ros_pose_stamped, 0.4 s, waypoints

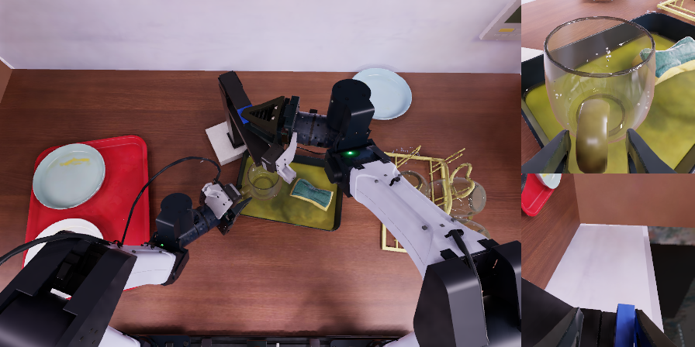R 433 26 255, 24 96 -11, 0 11 99, 29. L 340 47 65, 61 -72 -35, -77 -64 -1, 36. Camera 149 -1 707, 36 1 -93, 2 -100 0
right_pose: {position: {x: 0.4332, y: 0.0260, z: 0.2550}, orientation: {x: 0.084, y: 0.739, z: 0.662, w: 0.090}}
right_gripper: {position: 0.0294}
left_pose: {position: {x: 0.3402, y: 0.0473, z: 0.0648}, orientation: {x: 0.742, y: -0.349, z: 0.520, w: 0.238}}
left_gripper: {position: 0.0357}

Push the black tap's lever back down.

right_pose: {position: {x: 0.4366, y: 0.0247, z: 0.2314}, orientation: {x: 0.082, y: 0.739, z: 0.662, w: 0.094}}
right_gripper: {position: 0.0279}
left_pose: {position: {x: 0.3401, y: 0.0473, z: 0.0644}, orientation: {x: 0.743, y: -0.349, z: 0.519, w: 0.238}}
left_gripper: {position: 0.0364}
